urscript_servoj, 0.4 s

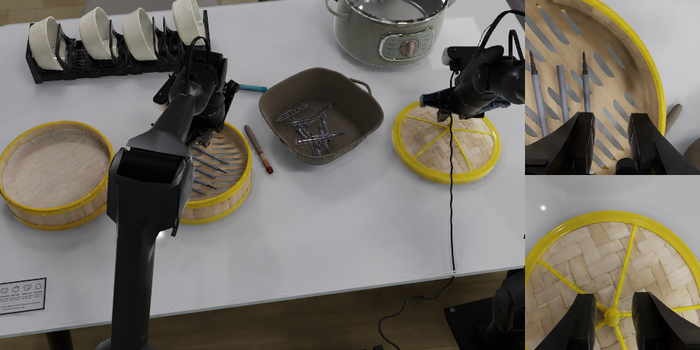R joints -11 106 -70 0 27 5, 431 -354 74, 44 -6 -90, -15 -99 -1, 24. L joints -24 132 -113 7 66 -74, 463 116 79, 23 -1 -97, 69 -71 16, 23. Camera -298 165 966, 59 -12 -80, -18 -98 1
servoj([-0.1895, 1.8580, -1.2226, 0.0004, 0.4696, 0.0830]) # right
rq_move(188) # right
servoj([-0.4251, 2.2984, -1.9680, 0.1213, 1.1504, -1.2887]) # left
rq_move(190) # left

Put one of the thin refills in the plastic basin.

rq_move(187) # right
servoj([-0.4223, 2.3313, -1.9723, 0.1386, 1.1974, -1.3411]) # left
rq_move(189) # left
